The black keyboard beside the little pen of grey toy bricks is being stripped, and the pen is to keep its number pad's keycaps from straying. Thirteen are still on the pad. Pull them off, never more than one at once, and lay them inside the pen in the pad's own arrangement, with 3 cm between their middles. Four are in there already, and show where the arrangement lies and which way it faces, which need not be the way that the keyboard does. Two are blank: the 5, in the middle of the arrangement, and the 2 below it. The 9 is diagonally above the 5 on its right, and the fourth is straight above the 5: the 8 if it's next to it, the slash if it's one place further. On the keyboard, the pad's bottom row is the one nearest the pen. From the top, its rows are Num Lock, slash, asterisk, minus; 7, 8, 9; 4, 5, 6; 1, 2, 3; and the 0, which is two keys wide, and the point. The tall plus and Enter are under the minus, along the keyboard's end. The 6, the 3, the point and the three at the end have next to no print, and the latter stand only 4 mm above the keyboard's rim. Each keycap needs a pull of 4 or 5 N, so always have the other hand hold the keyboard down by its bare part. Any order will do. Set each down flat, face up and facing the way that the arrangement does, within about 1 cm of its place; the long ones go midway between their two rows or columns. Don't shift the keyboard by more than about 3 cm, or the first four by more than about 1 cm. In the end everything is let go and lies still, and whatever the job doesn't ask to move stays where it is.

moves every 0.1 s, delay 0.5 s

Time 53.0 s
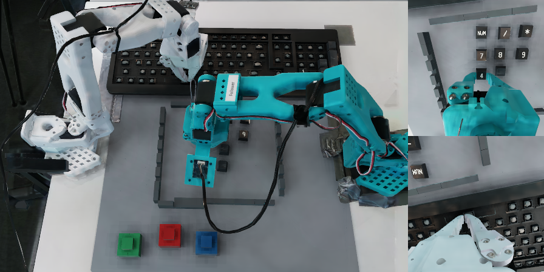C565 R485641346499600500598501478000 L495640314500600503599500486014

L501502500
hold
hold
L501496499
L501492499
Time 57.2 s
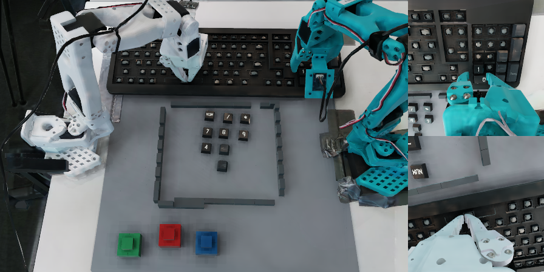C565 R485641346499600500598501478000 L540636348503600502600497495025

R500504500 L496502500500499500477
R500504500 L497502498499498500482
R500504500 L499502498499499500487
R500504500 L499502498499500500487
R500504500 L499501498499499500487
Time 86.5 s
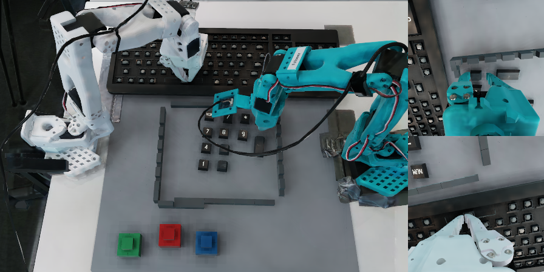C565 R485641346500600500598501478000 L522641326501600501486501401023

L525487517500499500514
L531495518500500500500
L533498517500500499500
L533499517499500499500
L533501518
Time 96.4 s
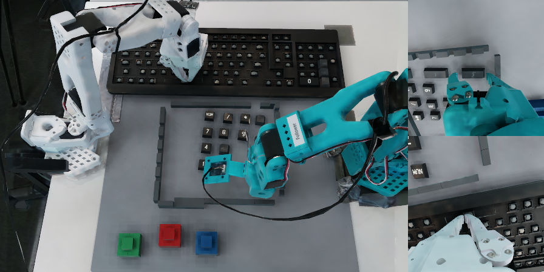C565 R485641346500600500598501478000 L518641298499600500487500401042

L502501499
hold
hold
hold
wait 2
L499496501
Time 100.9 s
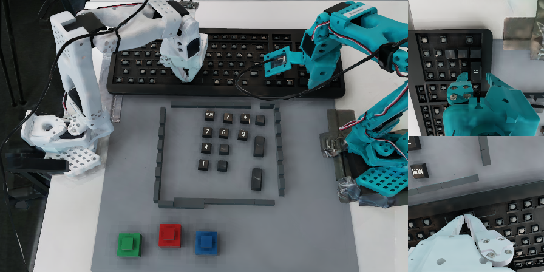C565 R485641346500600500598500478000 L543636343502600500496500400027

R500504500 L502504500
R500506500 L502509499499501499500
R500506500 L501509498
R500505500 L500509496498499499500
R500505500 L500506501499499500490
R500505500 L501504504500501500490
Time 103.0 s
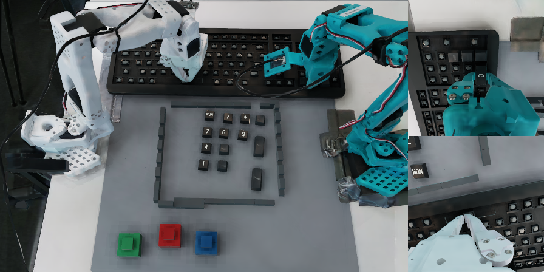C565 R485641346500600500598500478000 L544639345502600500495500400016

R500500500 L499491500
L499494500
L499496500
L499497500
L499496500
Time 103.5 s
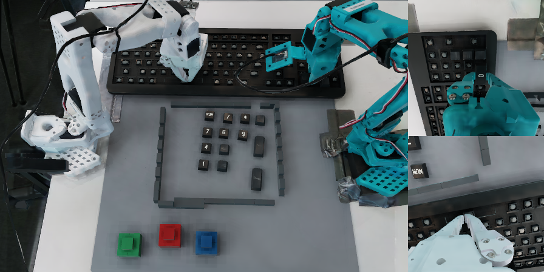C565 R485641346500600500598500478000 L544635345503600500494500400016

L499496500
L499498500
hold
hold
hold
hold
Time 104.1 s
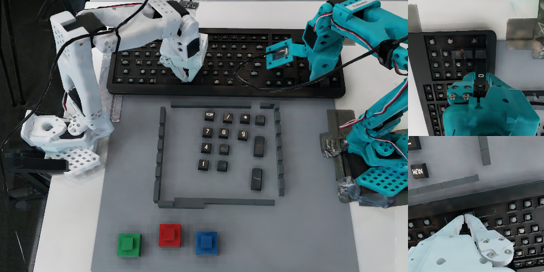C565 R485641346500600500598500478000 L544634345502600500494500400016

hold
L490498488
L480496478
L485498483
L486500482499500500490
L480501475
L479501474
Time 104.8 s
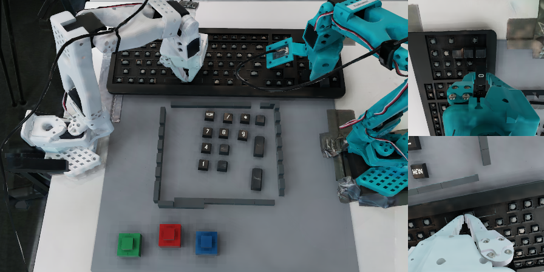C565 R485641346500600500598500478000 L543633345502600502494502400016

L480501474499500499490
L478501473
L479502475499499500490
L478502475
L477502473499500500490
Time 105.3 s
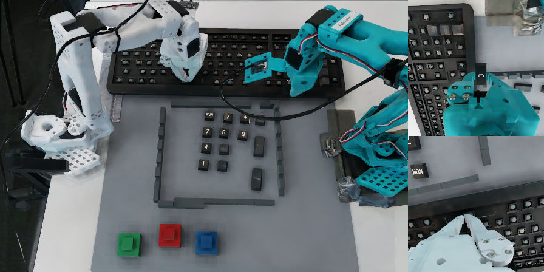C565 R485641346500600500598500478000 L533631336500600502492502400016

L479501476
L480502475499500499490
L478502473
L479502475
L479505475500500499490
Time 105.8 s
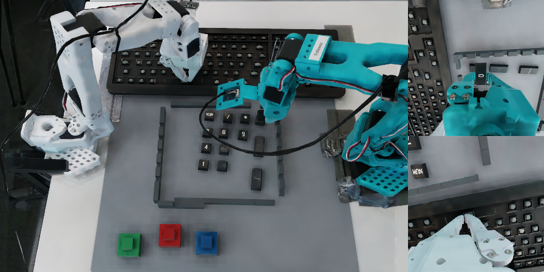C565 R485641346500600500598500478000 L522631323499600502490502400016

L478507473
L480507475500500498490
L486512481
L490516485500501499490
L493515488
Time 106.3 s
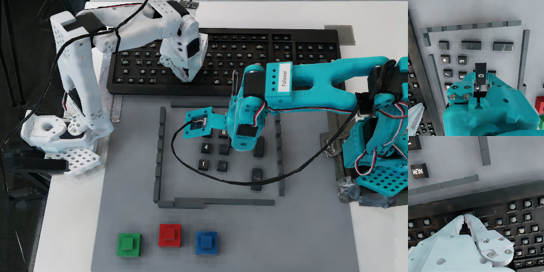C565 R485641346500600500598500478000 L510631311498600501489501401016

L493511490
L496508494
L500508497
L500509497
L502511497
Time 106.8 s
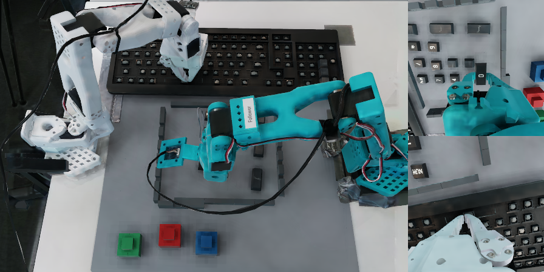C565 R485641346500600500598500478000 L502635301500600501487501401016

L503512498
L503511498
L503508498
L504505497500500498514
L503503496500500498506
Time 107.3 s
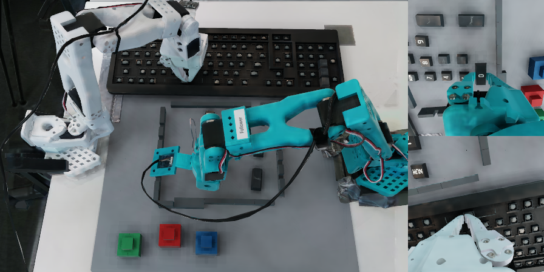C565 R485641346500600500598500478000 L499638300497600501487500401016

L502503496
L502503498
L502502499
L502502498
L501502498
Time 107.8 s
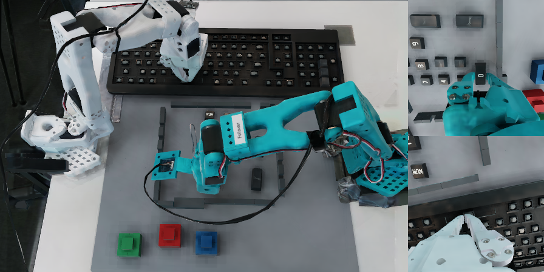C565 R485641346500600500598500478000 L499641299498600501487501401020

L501502499
hold
hold
hold
hold
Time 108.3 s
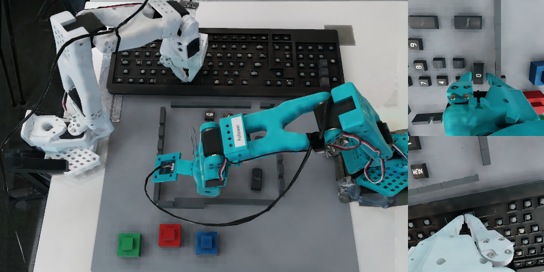C565 R485641346500600500598500478000 L499641299499600501487501401021

L499495501
L498490503500501501500
L498486502
L499483502
L506480509500492502506
L515480517500484501506
L523487523500485500500
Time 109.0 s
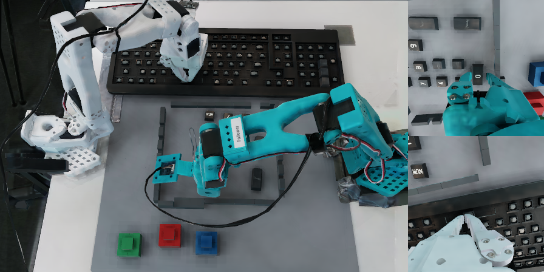C565 R485641346500600500598500478000 L500641298500600501487501401021

L525494527500488500500
L523498524500490500500
L523498524500491501500
L526499526500489500500
L523499524500490500500
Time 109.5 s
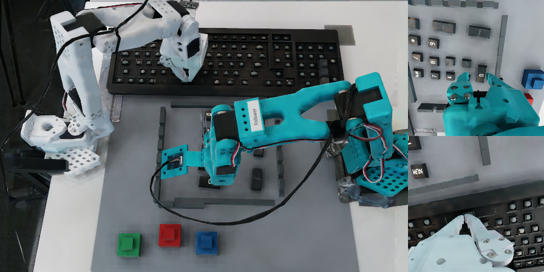C565 R485641346500600500598500478000 L504633301500600501503501400026

L520499520500488501500
L519500518500485501500
L519500518500484500500
L519499518500484500500
L519500518500484500500
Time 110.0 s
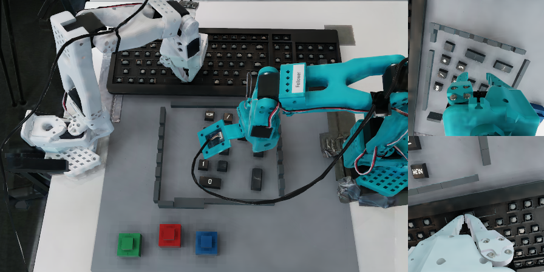C565 R485641346500600500598500478000 L517632313501600501526501403027

L519500518500484499500
L520500518500484499500
L520500518500485499500
L521501517500485499500
L521501516500484499500
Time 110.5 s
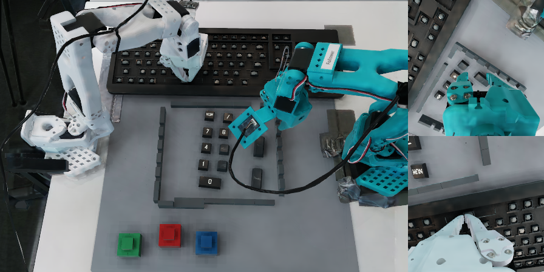C565 R485641346500600500598500478000 L526631322501600502556501417027

L520501516499484499500
L520501517499485499500
L518503515499485499500
L516505513499484499500
L514505513500485500500
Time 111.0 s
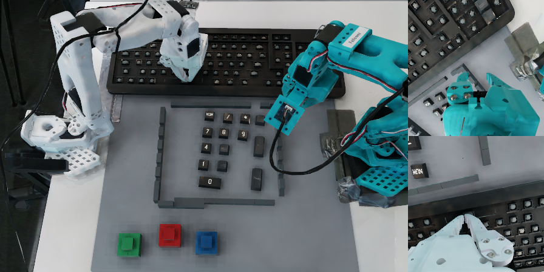C565 R485641346500600500598500478000 L535631331501600502581500441027

L512505511500489500500
L510503509500492500500
L506501506500495500500
L505501505500496500500
L506502506500494500500
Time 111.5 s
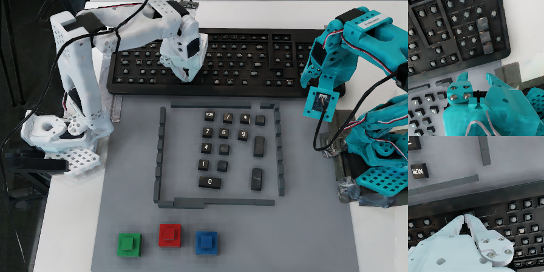C565 R485641346500600500598500478000 L544633337503600501596497472027

L507502507501494500500
L507502506500495500500
L507502506500494500500
L505502505500497500500
L503501503
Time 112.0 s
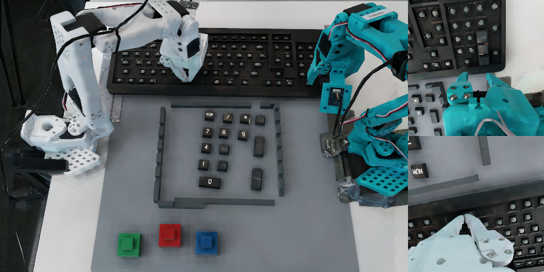C565 R485641346500600500598500478000 L547635340504600500599496487027

L502500502
L502499502
L502500501
L502500501
hold
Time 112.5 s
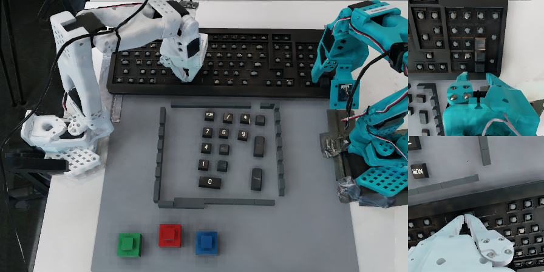C565 R485641346500600500598500478000 L549636342504600500600496496027

hold
hold
hold
R500504500 L501504500
R500506500 L502508500500501500500
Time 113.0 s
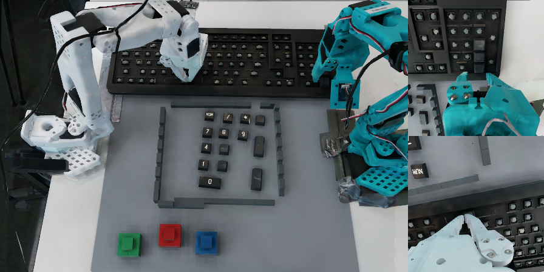C565 R485641346500600500598500478000 L549636342504600500600496496027

R500506500 L501509498
R500505500 L500509496498499499500
R500505500 L497506497499499500489
R500505500 L494504499500499500489
R500505500 L496503499499499500477
R500505500 L497502497499499500483
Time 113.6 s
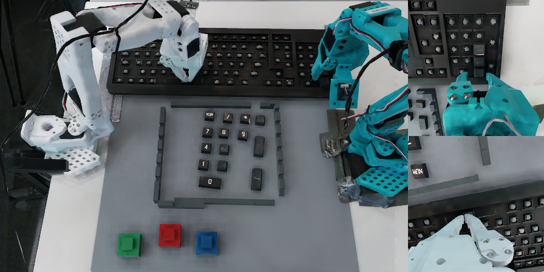C565 R485641346500600500598500478000 L549637344503600503600497495027

R500505500 L498501497499499500486
R500505500 L498501498499499500486
R500505500 L499502497498499499486
R500505500 L498501498
R500505500 L499501498
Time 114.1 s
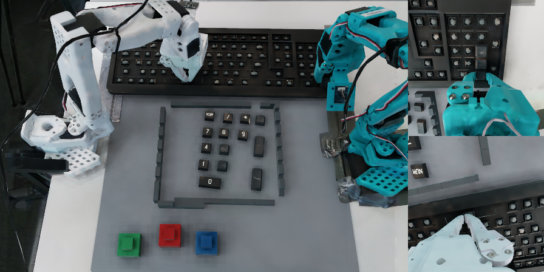C565 R485641346500600500598500478000 L549639344503600504600498496015

R500505500 L500496498499500500490
R500505500 L501492498
R500505500 L501492500500501500490
R500504500 L501491499
R500503500 L500491501
R500502500 L500491502
R499501500 L500490503
R500501500 L500490503
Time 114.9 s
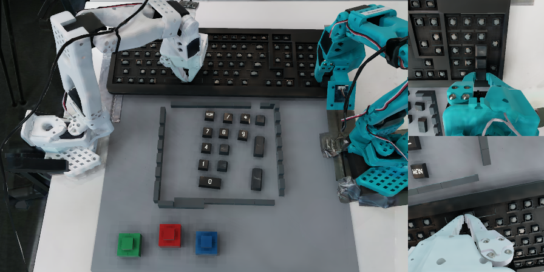C565 R485641346500600500598500478000 L549638344503600503600497496015

R500501500 L500492504
L500495503
L500497502
L500497503
L500498502
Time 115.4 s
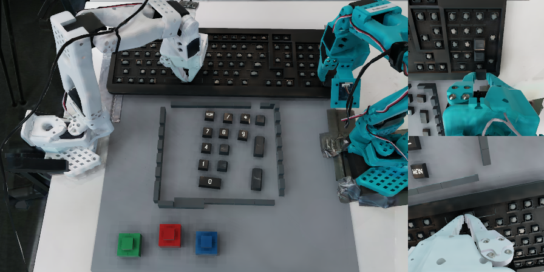C565 R485641346500600500598500478000 L549635342504600500600496496015

L500497502
L500498502
L501499502
hold
hold
L490498489
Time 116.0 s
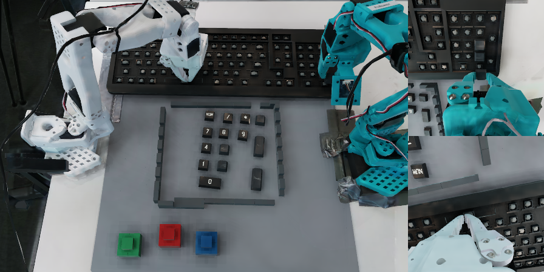C565 R485641346500600500598500478000 L549633343504600501600497496015

L480496478500501500490
L476498472500499500490
L477500471500499500490
L481501475
L482501474499499500490
L481501471
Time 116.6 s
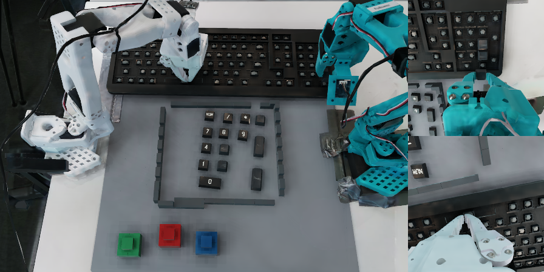C565 R485641346500600500598500478000 L546632341503600503600498493015

L484502474
L484502474499499499490
L481502472
L482501476499499499490
L481501476
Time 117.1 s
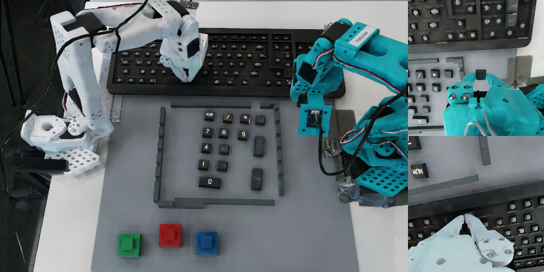C565 R485641346500600500598500478000 L534631328501600504600500490015

L479501473500500500490
L482501476
L482504476
L479507474500500499490
L482507476
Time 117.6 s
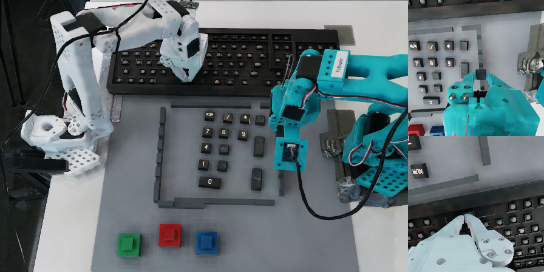C565 R485641346500600500598500478000 L524631315501600502599499488015

L487511482
L490514486500500500490
L492513489
L494511491
L497507495
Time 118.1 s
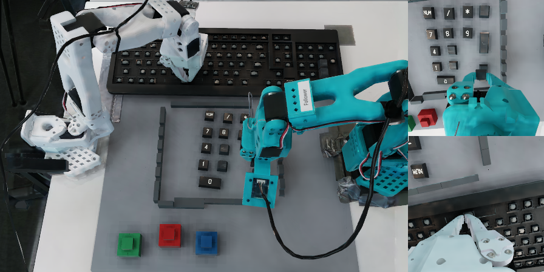C565 R485641346500600500598500478000 L514632303501600502599499487015

L500507497
L500508498
L502509499
L503510499
L504510499
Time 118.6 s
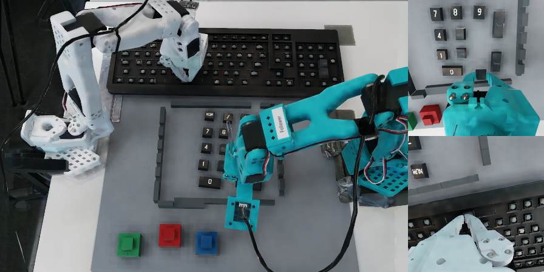C565 R485641346500600500598500478000 L509637297501600502599500486015

L504508499501499497490
L504504499500499498514
L503501500500500500507
L502500499
L502501499
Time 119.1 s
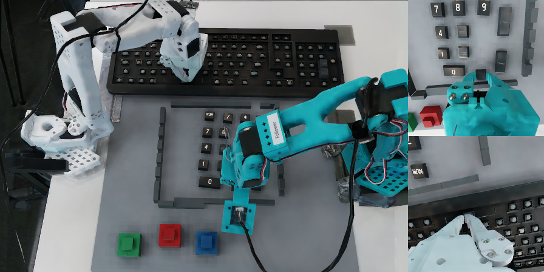C565 R485641346500600500598500478000 L508640297498600501599502486015

L502501500
L502501499
L502501499
hold
hold
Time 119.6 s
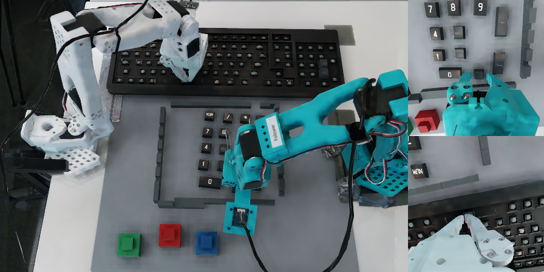C565 R485641346500600500598500478000 L509641297500600502599500486022

hold
hold
L500496500
L499492501
L499487501
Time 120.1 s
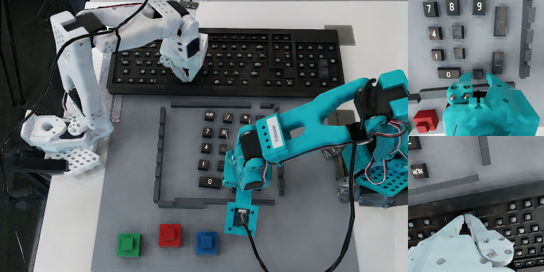C565 R485641346500600500598500478000 L509642296500600502599500486022

L498483501
L504481509500499501505
L511481518500499500505
L518488526500499499500
L520495530
L519498527
L519499526500501500500
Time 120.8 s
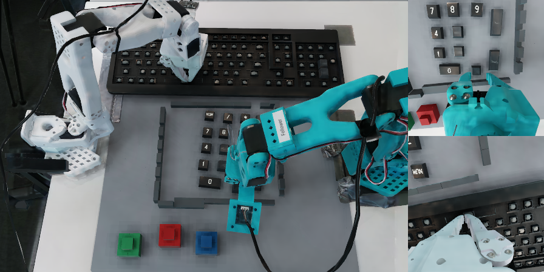C565 R485641346500600500598500478000 L510636297500600502599500487022

L521500529500499500500
L518500526
L519500526
L522500528500500499500
L520499526
